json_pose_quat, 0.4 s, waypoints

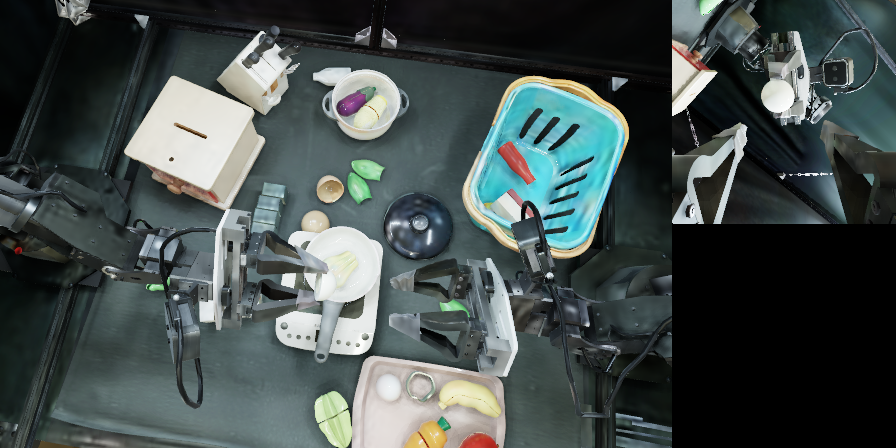R -61 -75 229, 2 100 -2, -70 2 71, 56. L -57 23 221, -2 -100 -8, 64 -7 76, 37. Camera -116 -11 714, 26 4 -96, 15 -99 0
{"right": {"position": [-0.061, -0.075, 0.229], "rotation": [0.270, -0.265, 0.663, 0.646], "gripper": 0.056}, "left": {"position": [-0.057, 0.023, 0.221], "rotation": [0.637, 0.692, 0.244, -0.238], "gripper": 0.037}}

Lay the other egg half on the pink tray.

{"left": {"position": [-0.062, -0.017, 0.233], "rotation": [0.655, 0.648, 0.278, -0.271], "gripper": 0.026}}
